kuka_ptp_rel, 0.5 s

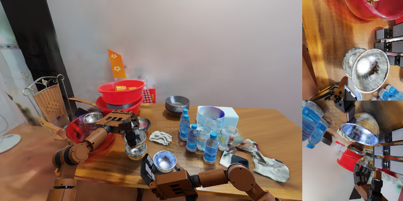R joints 133 -74 -128 -89 -96 -65 37, 561 -73 54, 98 -20 -2, -19 -88 -45, 78, tips -131 -42 140, -186 -135 127, -159 -163 127, -132 -187 115. L joints -106 -104 -90 102 -17 -40 -155, 643 123 137, -27 -13 -95, 83 48 -30, 82, tips -129 46 139, -192 156 111, -147 169 125, -120 193 115. Torso joints 476. Base. Camera 76 -1 657, 89 2 -45, 1 -100 -2

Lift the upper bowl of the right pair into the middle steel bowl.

R: GRIP(77.4)
L: PTP_REL {A1 2.05, A2 1.37, A3 0.62, A4 -1.87, A5 -1.56, A6 2.95, A7 0.56}
L: GRIP(80.8)
